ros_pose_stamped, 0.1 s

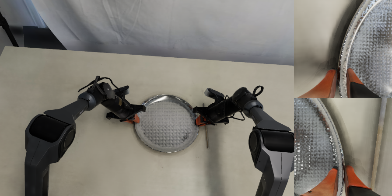R 405 -193 27, -3 50 -86, 1 -86 -50, 9. L 392 62 26, -1 -50 -87, 4 -87 50, 10. Camera -14 7 911, 50 1 -87, 7 -100 3
right_pose: {position: {x: 0.4048, y: -0.1932, z: 0.0267}, orientation: {x: -0.966, y: -0.011, z: 0.012, w: 0.260}}
right_gripper: {position: 0.0085}
left_pose: {position: {x: 0.3923, y: 0.0620, z: 0.0259}, orientation: {x: 0.966, y: 0.017, z: -0.008, w: 0.258}}
left_gripper: {position: 0.0098}

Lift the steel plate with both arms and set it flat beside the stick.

right_pose: {position: {x: 0.4035, y: -0.1907, z: 0.0185}, orientation: {x: -0.966, y: -0.014, z: 0.012, w: 0.257}}
right_gripper: {position: 0.0042}
left_pose: {position: {x: 0.3923, y: 0.0630, z: 0.0178}, orientation: {x: 0.967, y: 0.022, z: -0.007, w: 0.255}}
left_gripper: {position: 0.0054}
